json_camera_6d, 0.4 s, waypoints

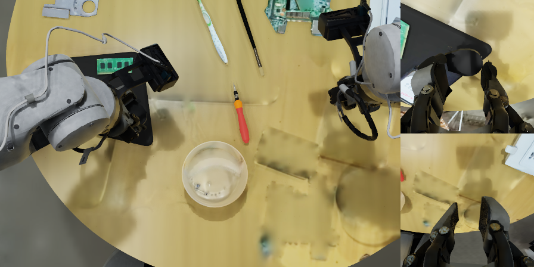R 246 -57 732, 0 12 99, 98 -20 3, 28. L -124 -31 777, 18 2 98, 55 82 -12, 42. Camera 851, 0 -12 -99
{"right": {"position": [0.246, -0.057, 0.732], "rotation": [-0.197, -0.974, 0.114, 0.980, -0.196, 0.025], "gripper": 0.028}, "left": {"position": [-0.124, -0.031, 0.777], "rotation": [0.813, -0.567, -0.136, 0.554, 0.824, -0.123], "gripper": 0.042}}

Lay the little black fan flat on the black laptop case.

{"right": {"position": [0.246, -0.057, 0.732], "rotation": [-0.200, -0.974, 0.109, 0.980, -0.198, 0.031], "gripper": 0.029}, "left": {"position": [-0.143, -0.038, 0.804], "rotation": [0.813, -0.571, -0.117, 0.560, 0.821, -0.114], "gripper": 0.000}}
